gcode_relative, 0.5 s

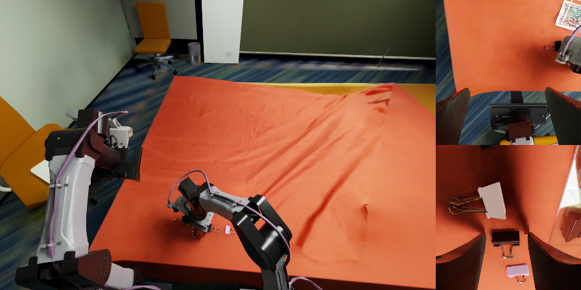R 243 23 19, 5 15 -99, 96 -29 0, 48. L 270 276 299, 46 -1 -89, 0 -100 1, 87. Camera -80 -40 823, 70 4 -72, 6 -100 1

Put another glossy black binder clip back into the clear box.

T1 G91 G1 X0.1 Y-0.3 Z0.2 A0.1 B-0.2 C0.5 S44.7
